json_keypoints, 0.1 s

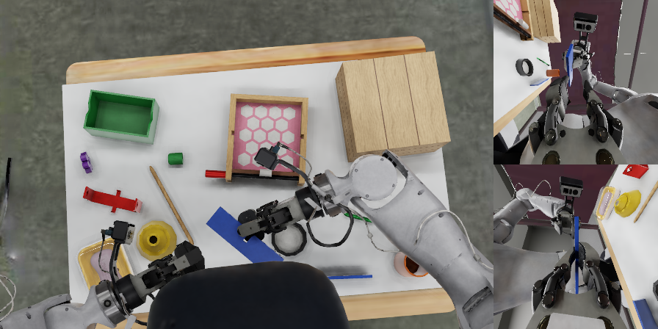R 263 -7 207, -29 94 -17, 22 -11 -97, 6. L 225 77 218, 42 -91 0, 0 0 100, 25. Camera 186 -9 1345, 17 -1 -99, -8 -100 0
{"right": {"points": [297.4, -120.4, 227.6, 259.7, -5.9, 219.7, 265.4, -8.8, 194.5]}, "left": {"points": [174.7, 186.0, 218.3, 225.1, 77.1, 240.5, 225.2, 77.2, 195.9]}}

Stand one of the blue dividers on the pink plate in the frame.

{"right": {"points": [314.8, -118.6, 235.6, 273.5, -8.1, 211.2, 280.6, -11.3, 192.8]}, "left": {"points": [174.7, 186.1, 218.0, 225.1, 77.2, 240.4, 225.3, 77.2, 195.8]}}
